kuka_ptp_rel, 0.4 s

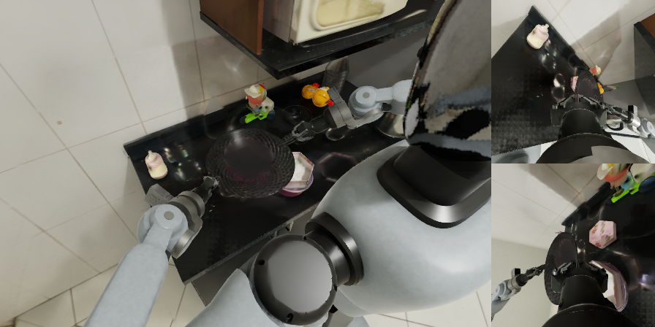R joints -151 -12 92 122 139 -22 4, 410 -101 178, 36 76 -54, 10 -61 -79, 9. L joints 148 -13 -86 -134 -137 16 -11, 382 156 185, 56 -64 -53, 5 -61 79, 11. Camera -54 318 811, 55 -33 -77, -52 -86 0

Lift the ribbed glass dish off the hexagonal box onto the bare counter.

R: PTP_REL {A1 -1.83, A2 -18.61, A3 -2.98, A4 -12.54, A5 0.16, A6 2.09, A7 -6.85}
R: GRIP(0.0)
L: PTP_REL {A1 2.85, A2 -5.11, A3 4.26, A4 3.78, A5 5.05, A6 -3.40, A7 5.70}
L: GRIP(0.0)
